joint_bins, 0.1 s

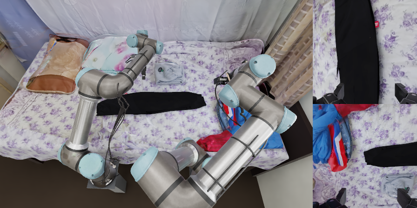R joints 44 -127 110 -94 -69 -42, 373 -357 422, 49 0 -87, 0 100 0, 88. L joints 66 -42 45 -65 -103 66, 647 96 150, -51 -3 -86, 86 5 -51, 88. Camera -190 -33 1071, 55 3 -83, 4 -100 -1

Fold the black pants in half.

128 128 128 128 128 128 255 128 128 129 127 128 128 255
